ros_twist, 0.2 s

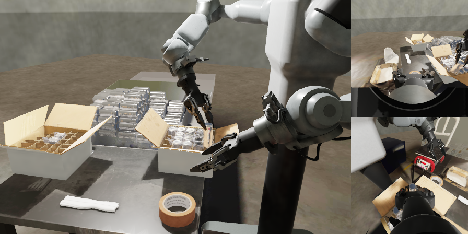R 279 59 186, -45 51 -73, 74 67 1, 32. L 300 328 206, 79 -23 -56, -29 -96 -1, 89. Camera 283 920 553, 12 -92 -36, -99 -12 0

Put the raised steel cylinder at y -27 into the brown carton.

right_twist: {linear: {x: 0.002, y: 0.005, z: -0.027}, angular: {x: 0.00, y: 0.00, z: 0.00}}
right_gripper: {position: 0.000}
left_twist: {linear: {x: 0.000, y: 0.000, z: 0.000}, angular: {x: 0.00, y: 0.00, z: 0.00}}
left_gripper: {position: 0.089}
